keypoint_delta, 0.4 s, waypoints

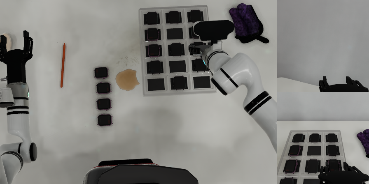R 196 983 378, -2 85 53, 100 -1 5, 45. L -348 892 368, -13 1 99, 97 -19 13, 62. Camera 1033, 0 97 23, 100 0 0

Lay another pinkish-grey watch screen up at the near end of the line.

R499526507505499502496500501
